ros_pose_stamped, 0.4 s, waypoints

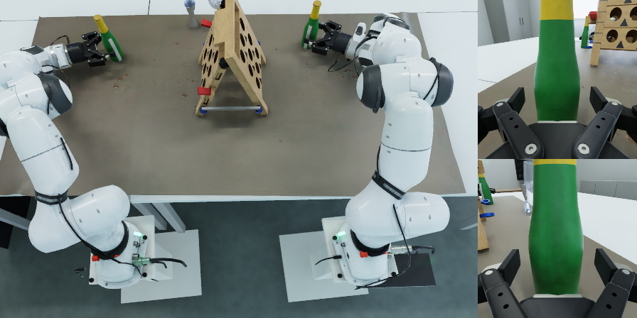R 767 -278 64, 50 86 -9, 86 -50 -1, 87. L 717 475 67, 33 -94 -9, -95 -33 0, 87. Camera -228 -16 1160, 39 1 -92, -1 -100 -2
right_pose: {position: {x: 0.7666, y: -0.2784, z: 0.0638}, orientation: {x: -0.640, y: -0.366, z: -0.584, w: 0.339}}
right_gripper: {position: 0.0873}
left_pose: {position: {x: 0.7168, y: 0.4748, z: 0.0667}, orientation: {x: 0.600, y: -0.428, z: 0.551, w: 0.392}}
left_gripper: {position: 0.0874}

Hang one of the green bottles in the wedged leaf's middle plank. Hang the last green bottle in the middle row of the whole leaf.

right_pose: {position: {x: 0.7641, y: -0.2803, z: 0.0657}, orientation: {x: -0.642, y: -0.365, z: -0.584, w: 0.338}}
right_gripper: {position: 0.0876}
left_pose: {position: {x: 0.7166, y: 0.4763, z: 0.0664}, orientation: {x: 0.600, y: -0.428, z: 0.551, w: 0.392}}
left_gripper: {position: 0.0876}
